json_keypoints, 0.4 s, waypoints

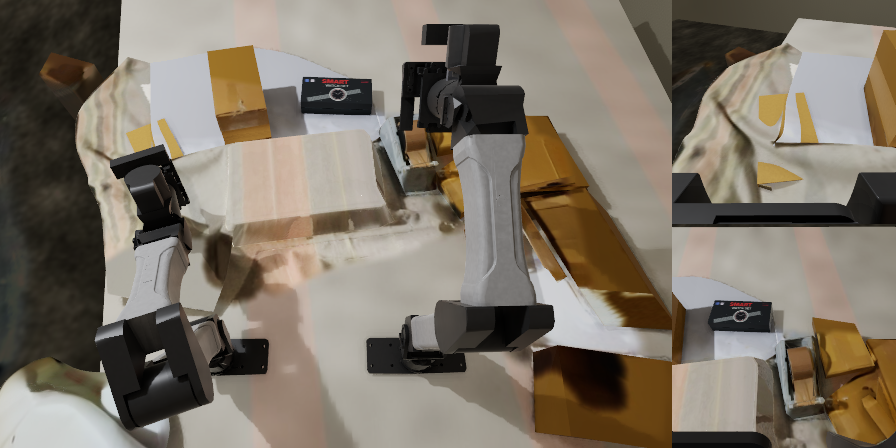R 337 -194 324, 76 2 -65, 2 -100 0, 73. L 322 324 122, 83 39 -39, 42 -91 -2, 37. Camera -143 -16 866, 46 -3 -89, -1 -100 2
{"right": {"points": [245.1, -195.7, 401.6, 335.8, -147.2, 324.2, 337.3, -240.5, 323.8]}, "left": {"points": [221.6, 277.5, 168.5, 333.5, 298.7, 121.1, 309.9, 350.3, 122.5]}}

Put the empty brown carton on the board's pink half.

{"left": {"points": [223.2, 290.5, 133.7, 335.0, 324.2, 96.1, 310.5, 368.1, 96.4]}}
